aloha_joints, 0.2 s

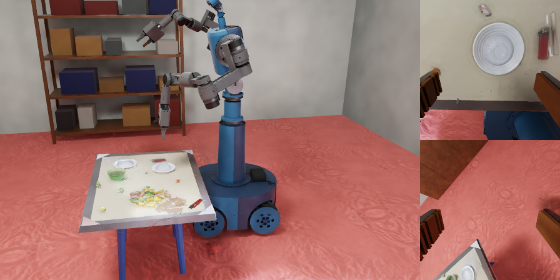R joints 39 23 -115 -109 -75 -87, 546 -412 611, 78 -2 -63, -43 -74 -51, 68. L joints 9 53 -100 -65 78 -72, 415 278 210, 11 0 -99, 11 -99 1, 68. Base. Camera 356 2170 865, -9 -93 -34, -99 10 0
[0.159, 0.928, -1.744, -1.143, 1.367, -1.253, 1.00, 0.681, 0.399, -2.012, -1.898, -1.314, -1.522, 1.00, 0.000, 0.000, 0.000]

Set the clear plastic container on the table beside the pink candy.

[0.261, 1.033, -1.601, -1.111, 1.333, -1.236, 1.00, 0.681, 0.399, -2.012, -1.898, -1.314, -1.522, 1.00, 0.000, 0.000, 0.001]
